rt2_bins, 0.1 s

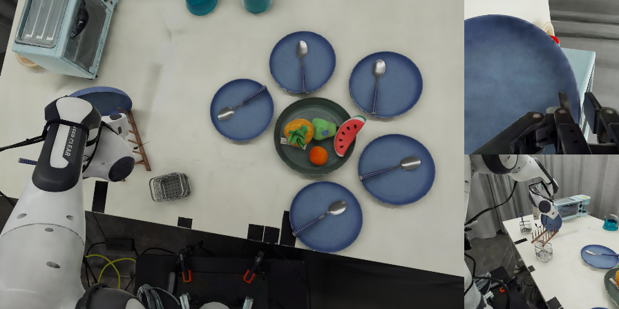R 684 377 218, 62 70 -35, 19 30 93, 20. Camera 421 -205 926, 13 15 -98, -2 -99 -15

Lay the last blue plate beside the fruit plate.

0 128 128 128 128 128 128 202
